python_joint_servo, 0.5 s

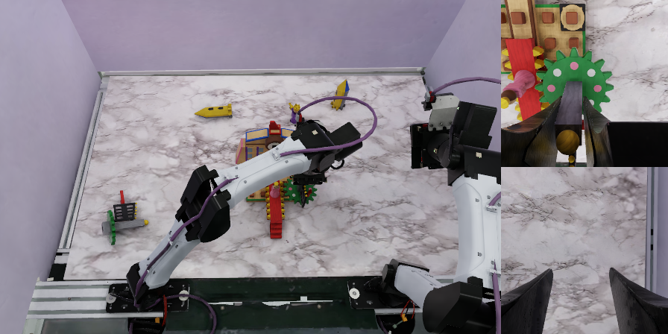R joints -14 62 65 -48 -4 -17, 280 -375 224, 70 -12 -70, 1 -99 17, 56. L joints -62 132 130 -76 -24 -58, 269 -93 119, 44 2 -90, -1 -100 -2, 18. Camera -166 52 944, 50 -1 -87, -1 -100 0
right.servo_j([-0.250, 1.086, 1.137, -0.830, -0.067, -0.304])
right.gripper.move(0.056)
left.servo_j([-1.084, 2.302, 2.274, -1.322, -0.419, -1.005])
left.gripper.move(0.018)

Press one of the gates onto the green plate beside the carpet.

left.servo_j([-1.068, 2.232, 2.110, -1.176, -0.433, -0.997])
left.gripper.move(0.000)
